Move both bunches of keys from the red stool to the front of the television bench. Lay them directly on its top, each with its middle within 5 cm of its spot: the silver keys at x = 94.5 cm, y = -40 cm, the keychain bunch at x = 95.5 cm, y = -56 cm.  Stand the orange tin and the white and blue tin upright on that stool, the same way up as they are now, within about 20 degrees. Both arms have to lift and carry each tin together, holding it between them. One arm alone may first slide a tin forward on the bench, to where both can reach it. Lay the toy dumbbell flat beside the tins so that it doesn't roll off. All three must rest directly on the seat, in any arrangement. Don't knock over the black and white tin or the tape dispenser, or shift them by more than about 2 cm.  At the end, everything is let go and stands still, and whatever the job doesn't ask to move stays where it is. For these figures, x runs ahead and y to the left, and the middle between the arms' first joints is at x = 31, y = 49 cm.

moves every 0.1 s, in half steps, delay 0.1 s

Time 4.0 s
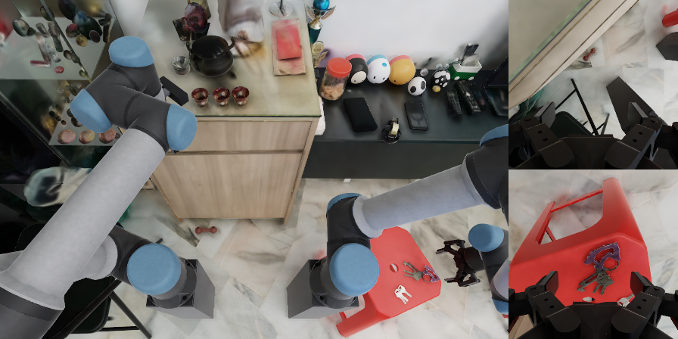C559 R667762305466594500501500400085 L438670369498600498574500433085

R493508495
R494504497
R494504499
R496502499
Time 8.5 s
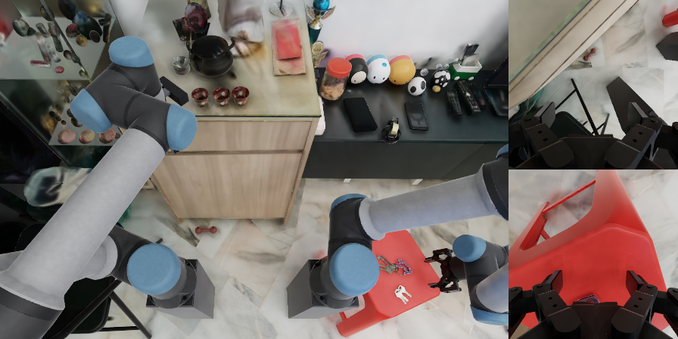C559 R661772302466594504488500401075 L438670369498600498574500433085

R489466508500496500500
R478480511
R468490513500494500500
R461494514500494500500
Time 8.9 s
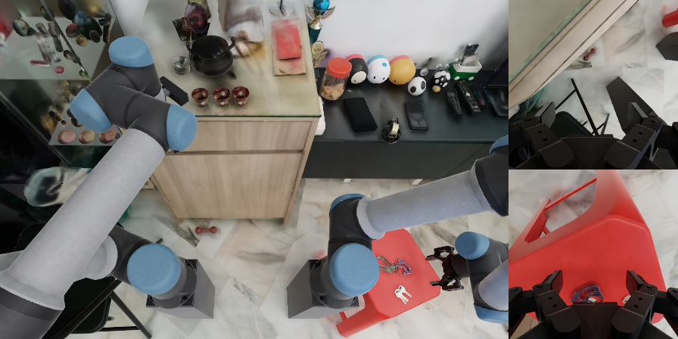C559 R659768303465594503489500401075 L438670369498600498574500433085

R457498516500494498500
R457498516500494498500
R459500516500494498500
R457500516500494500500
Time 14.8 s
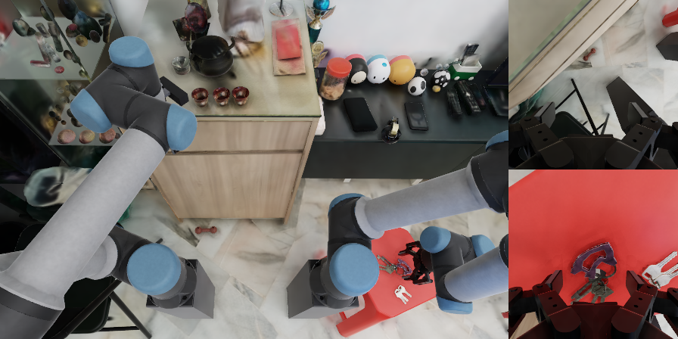C559 R639773308465594502492499400075 L438670369498600498574500433085

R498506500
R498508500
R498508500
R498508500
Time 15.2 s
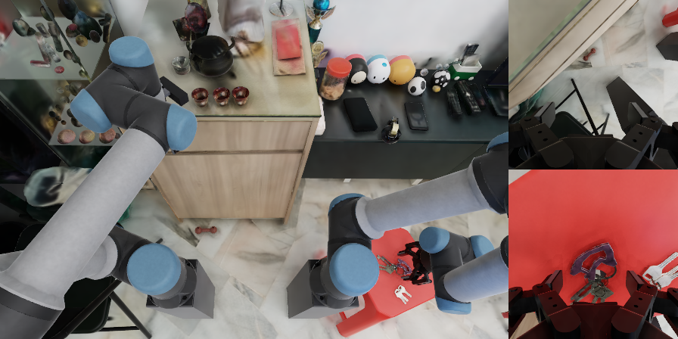C559 R638774308465594502492499400075 L438670369498600498574500433085

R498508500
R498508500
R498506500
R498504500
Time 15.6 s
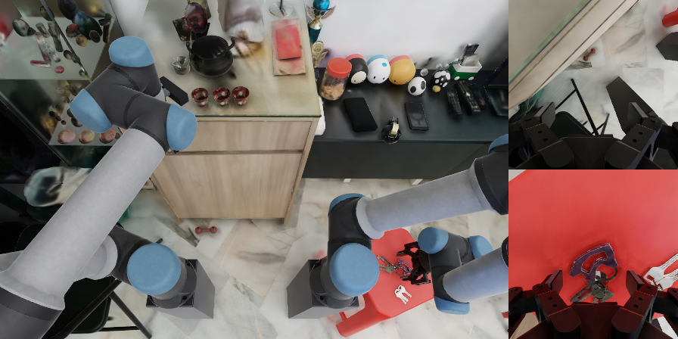C559 R638775308465594502492499400075 L438670369498600498574500433085

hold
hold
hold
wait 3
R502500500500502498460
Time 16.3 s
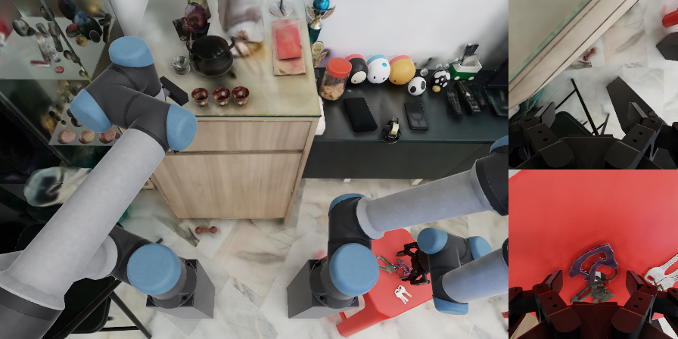C559 R638775308465594503491500400075 L438670369498600498574500433085

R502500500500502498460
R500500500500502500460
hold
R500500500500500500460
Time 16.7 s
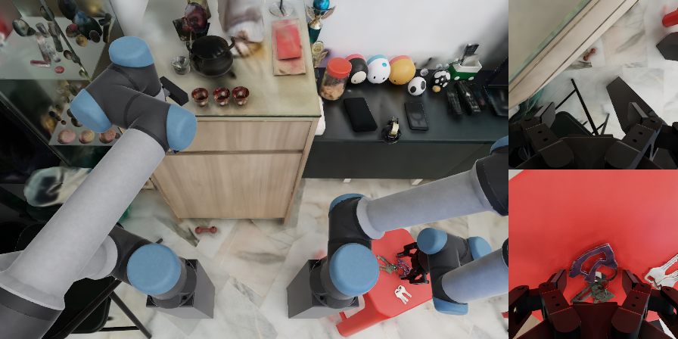C559 R638775308466594503490500400061 L438670369498600498574500433085

R500500500500500500460
R500500500500500500460
R500500500500500500460
hold
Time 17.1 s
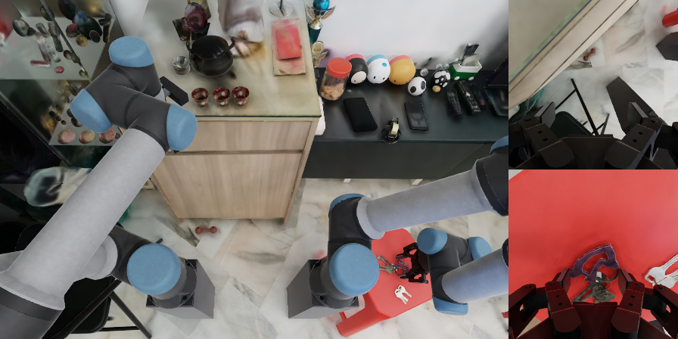C559 R638775308466594503490500400056 L438670369498600498574500433085

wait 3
R500488500
R500476500
R500468500
R502460502500504500490
R504456503500508500490
R505454505500512500490
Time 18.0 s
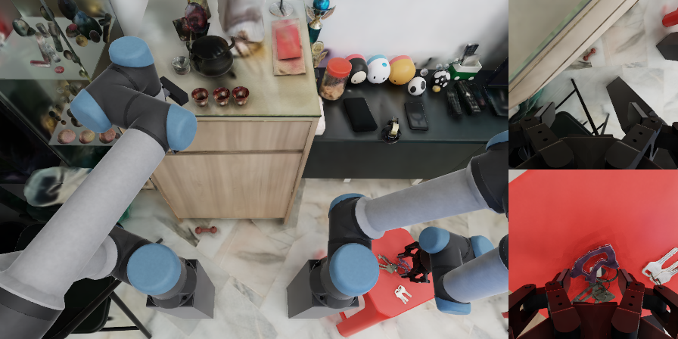C559 R638772308465594503490500401056 L438670369498600498574500433085

R507452507500514500490
R507456507500514500490
R512458512500524498490
R518460515500532498490
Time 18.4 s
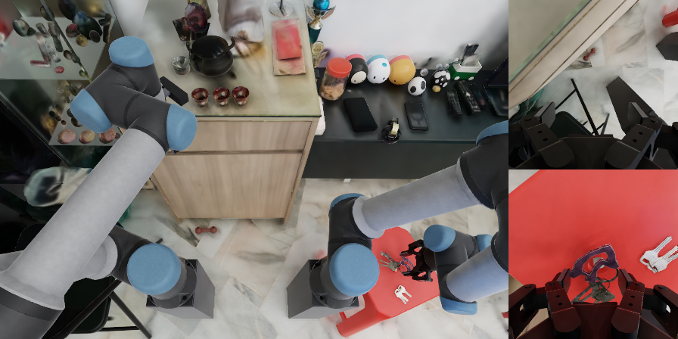C559 R638766309465594506483500401056 L438670369498600498574500433085

R516468515500530498490
R520468517500536498490
R521466519500540500490
R518472515500534500490
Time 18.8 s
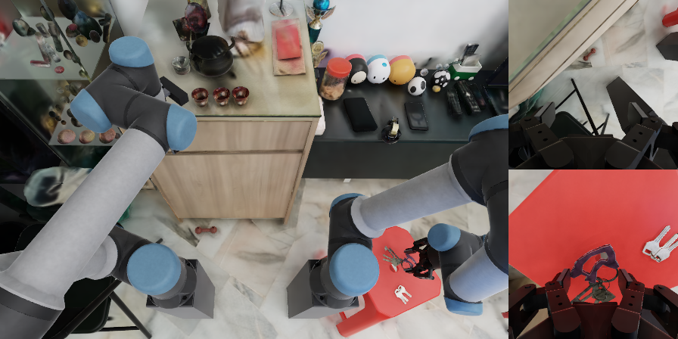C559 R639763311466594510472500404056 L438670369498600498574500433085

R520470517500538500490
R522468517498542500490
R518474515498534498490
R520470517498538498490
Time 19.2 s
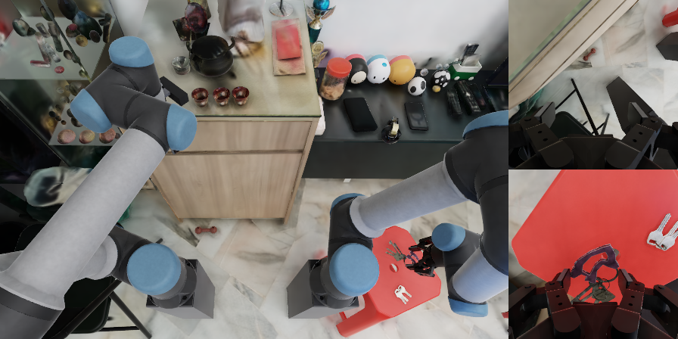C559 R641759313468594516455500411056 L438670369498600498574500433085

R521468519500542498490
R518474517500534498490
R514480512500526500490
R509488507500514500490
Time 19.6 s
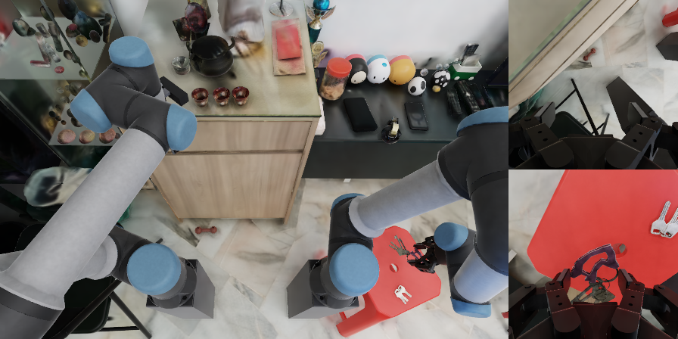C559 R643756315472594520442500419056 L438670369498600498574500433085

R506492503500508500490
R506494501
R504496499
R504496499
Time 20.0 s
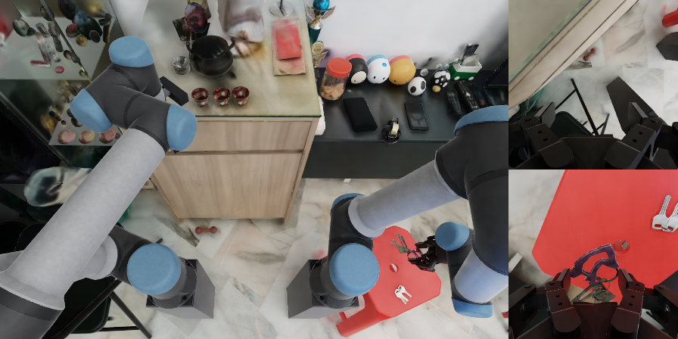C559 R644755315472594521439500421056 L438670369498600498574500433085

hold
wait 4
R502502500
R512500500498502500490
R526500502496506499490
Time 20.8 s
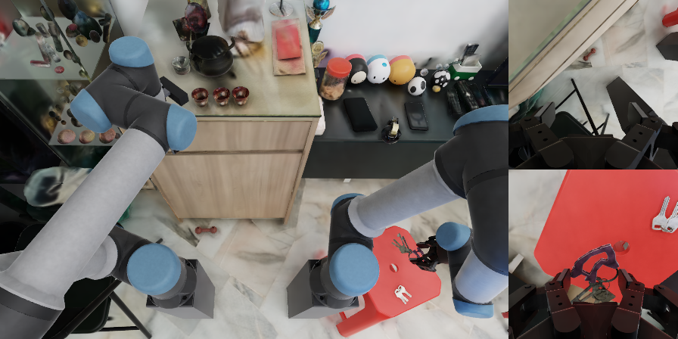C559 R644755315473594521439500421056 L438670369498600498574500433085

R546498503494510499490
R566496504492516499490
R586496507490520498490
R606494510486524500490
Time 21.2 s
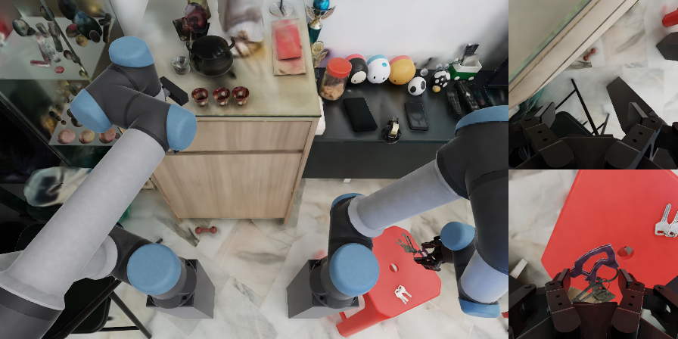C559 R650754315474594520436499423056 L438670369498600498574500433085

R623492517484530500490
R640490524484534498490
R655488532482538497490
R670486542483542495490
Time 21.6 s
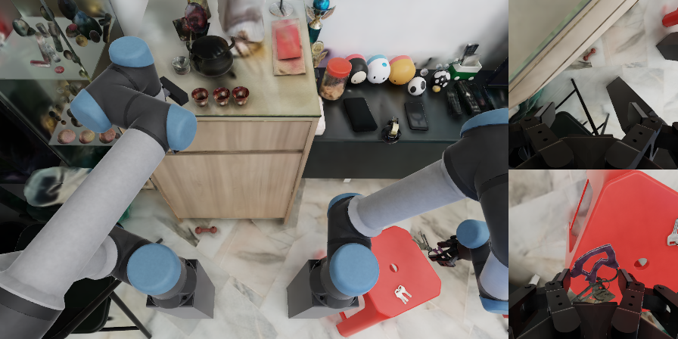C559 R666753317478596517426495433056 L438670369498600498574500433085

R680484552483546495490
R688484565483550493490
R694482578483554491490
R698480593483556491490
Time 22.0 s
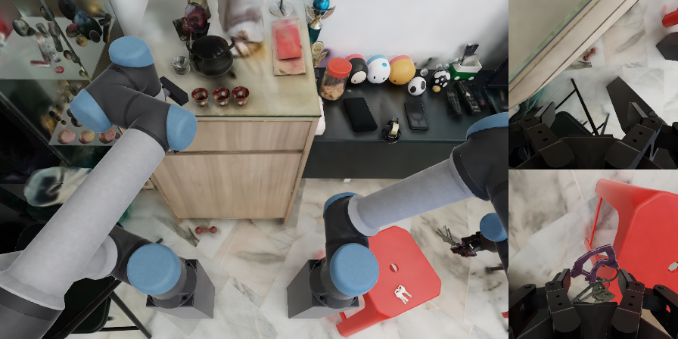C559 R686751322483597514415493447056 L438670369498600498574500433085

R698478607483558489490
R696476621485560490490
R692474635488562488490
R685472650492564487490
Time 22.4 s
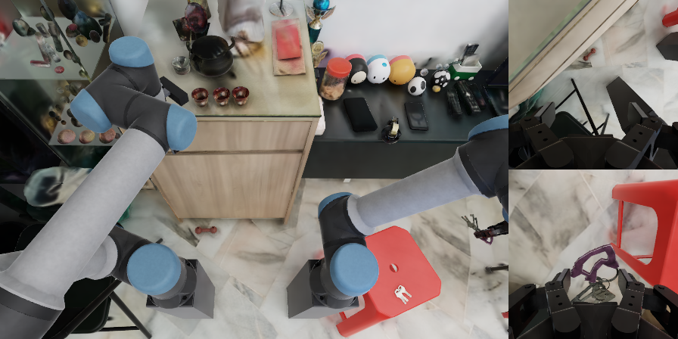C559 R713747336491599510404494473056 L438670369498600498574500433085

R677472663494566487490
R667470675496566485490
R654470686500566486490
R640470694502566486490
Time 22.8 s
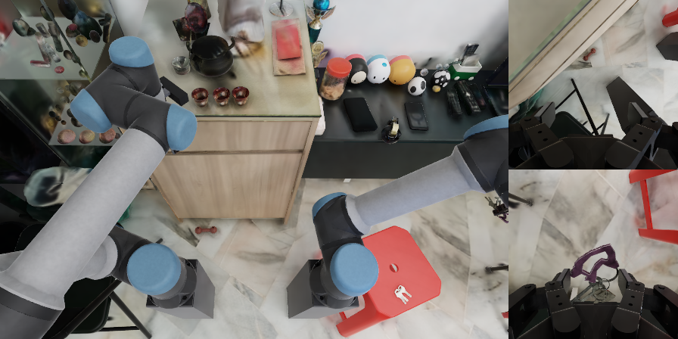C559 R732743353499600509400499497056 L438670369498600498574500433085

R623470699504566486490
R608470705506566487490
R592470706510566487490
R576470706512564488490
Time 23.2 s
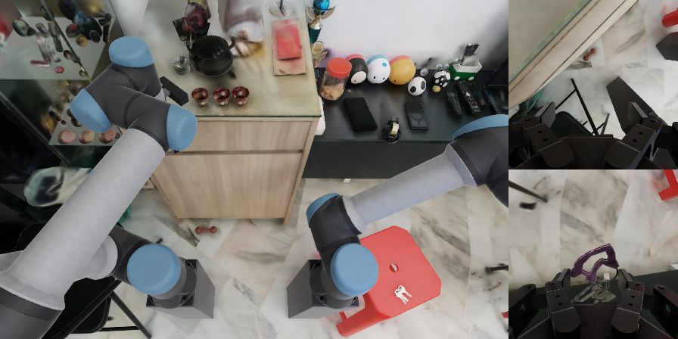C559 R750738379509599510404506528056 L438670369498600498574500433085

R559470705514562488490
R544472699516558490490
R531472693516556490490
R518474685517552493490
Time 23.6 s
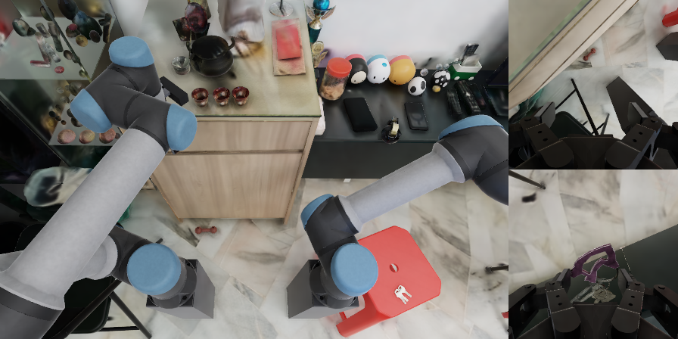C559 R757734400516598513413508549056 L438670369498600498574500433085

R507476675517550495490
R497478663517546495490
R491482650517542497490
R485484635517538497490
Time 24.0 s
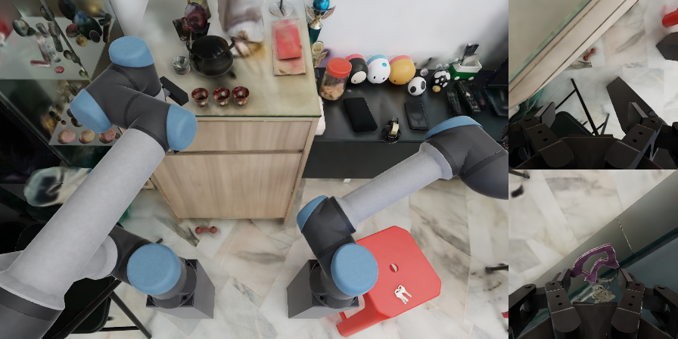C559 R759730424523596516427506568056 L438670369498600498574500433085

R481488621515534496490
R480490604514530498490
R479494586512524498490
R481496568510520500490
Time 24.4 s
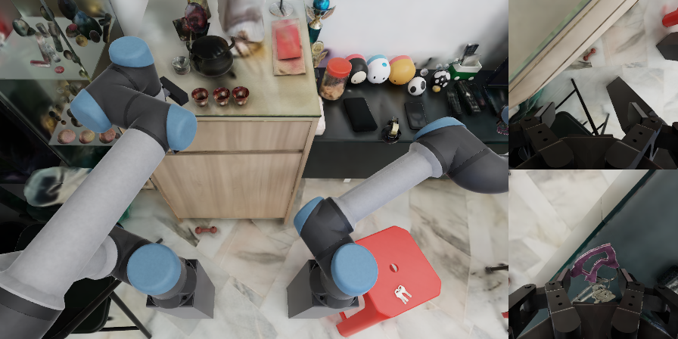C559 R758728436526595519436503577056 L438670369498600498574500433085

R484500548506514501490
R489504531504508501490
R493506519
R494508511
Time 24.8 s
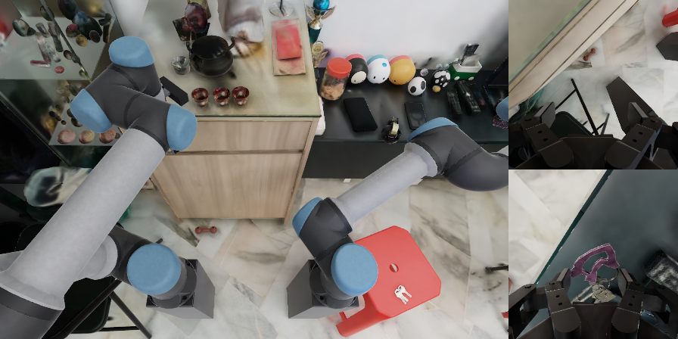C559 R756726443528594520442500581056 L438670369498600498574500433085

R495510507
R495510505
R495510503
R498508502
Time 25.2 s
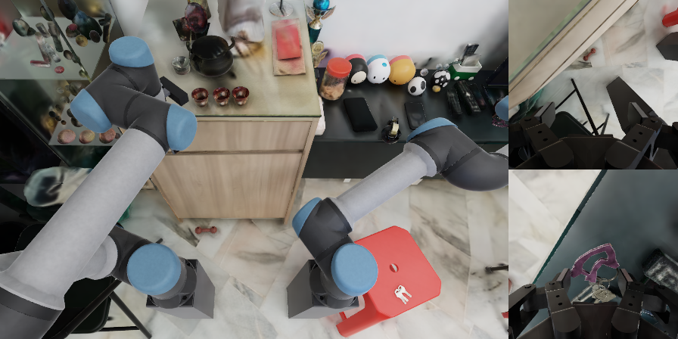C559 R756727444528594520442500582056 L438670369498600498574500433085

R500504500
hold
hold
hold
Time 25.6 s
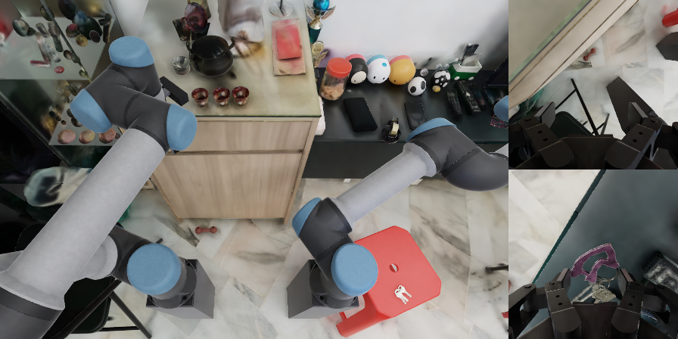C559 R755728444528594520442500582056 L438670369498600498574500433085

R500508500
R500518500
R500528500
R500534498
R500536498
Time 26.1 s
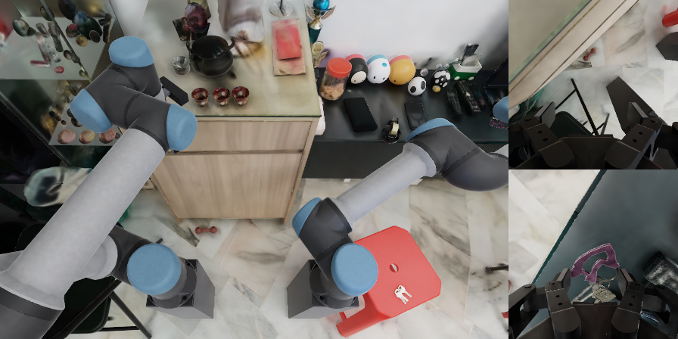C559 R755730444528594520442500582056 L438670369498600498574500433085

R500534498
R500532498
R500530498
R500528498
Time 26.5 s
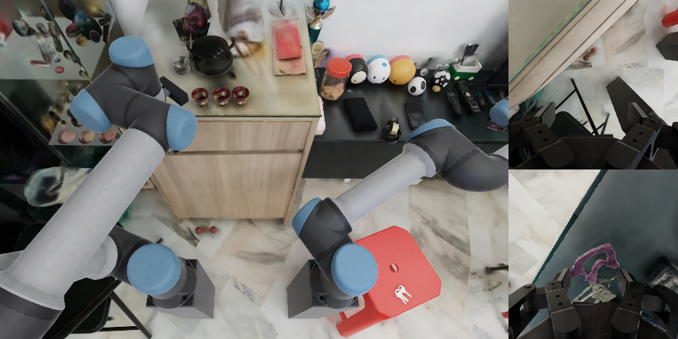C559 R755733444528594520442500582056 L438670369498600498574500433085

R498526498
R498524498
R498522498
R498520498
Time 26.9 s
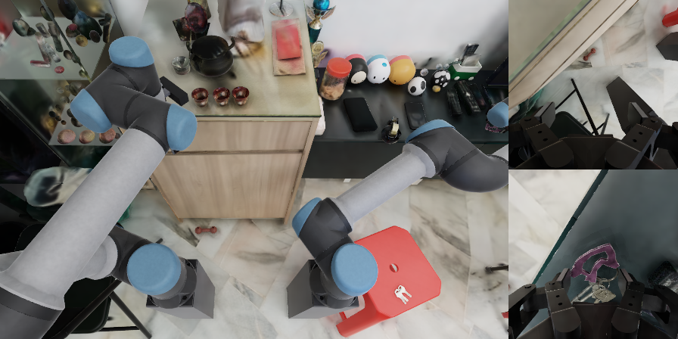C559 R755736444528594520442500582056 L438670369498600498574500433085

R500518498
R500516498
R500516498
R500512498
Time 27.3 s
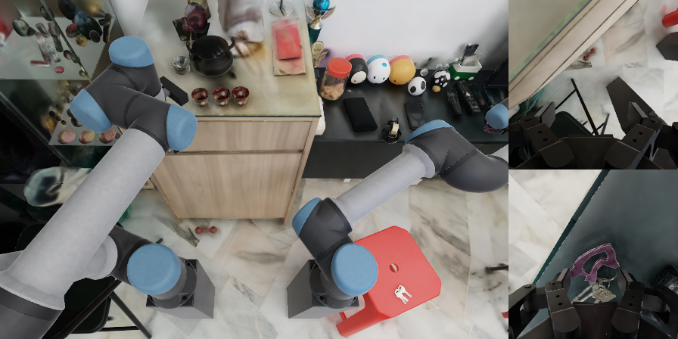C559 R755738444528594520442500582056 L438670369498600498574500433085

R500512498
R500510498
R500512498
R498512498
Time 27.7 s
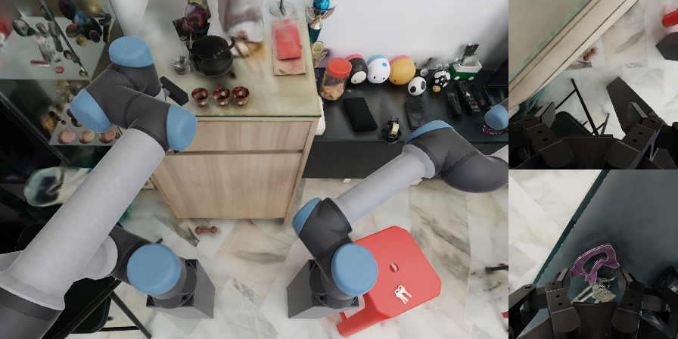C559 R755739444528594520442500582056 L438670369498600498574500433085

R498512498
R498512498
R498512498
R500512498
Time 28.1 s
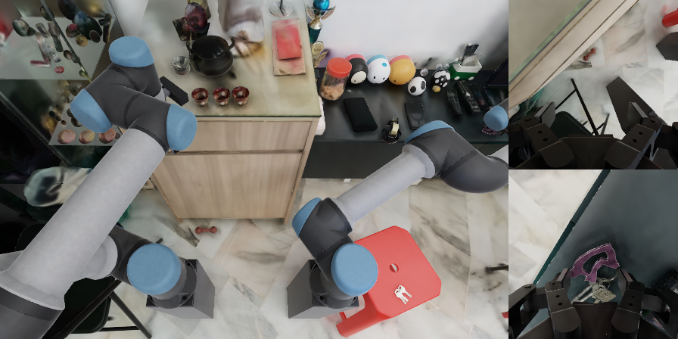C559 R755740444528594520442500582056 L438670369498600498574500433085

R500512498
R500512498
R500508498
R500506500
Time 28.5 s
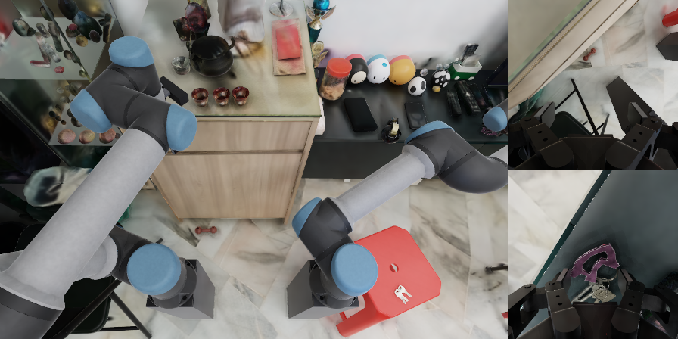C559 R755741444528594520442500582056 L438670369498600498574500433085

hold
hold
hold
hold
